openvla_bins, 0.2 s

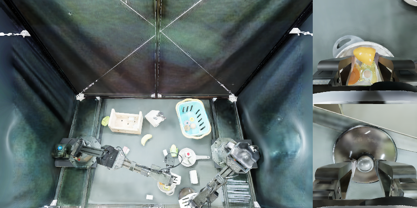R 195 563 1054, -2 45 89, -97 21 -13, 27. L 68 460 1098, 8 32 94, 98 16 -13, 35. Camera 1225, 1 -44 -90

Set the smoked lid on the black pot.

128 128 128 128 128 128 1 128 128 128 128 128 128 0
